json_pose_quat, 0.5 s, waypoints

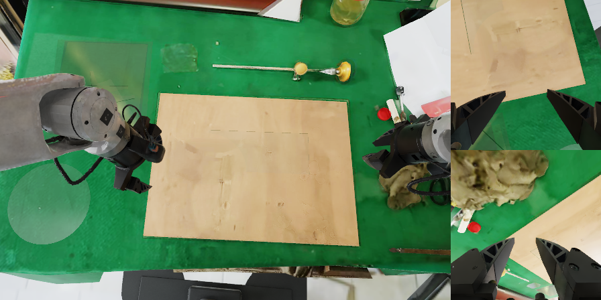R 437 -319 91, 17 27 -95, -81 58 2, 41. L 369 137 53, -4 -25 -97, -99 17 0, 85. Camera 190 -35 750, 31 3 -95, 8 -100 0
{"right": {"position": [0.437, -0.319, 0.091], "rotation": [0.139, -0.450, 0.879, 0.080], "gripper": 0.041}, "left": {"position": [0.369, 0.137, 0.053], "rotation": [0.097, 0.638, -0.759, 0.083], "gripper": 0.085}}

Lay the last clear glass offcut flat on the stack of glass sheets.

{"right": {"position": [0.430, -0.482, 0.093], "rotation": [0.042, -0.128, 0.991, 0.006], "gripper": 0.040}, "left": {"position": [0.437, -0.011, 0.067], "rotation": [0.030, 0.551, -0.834, 0.021]}}
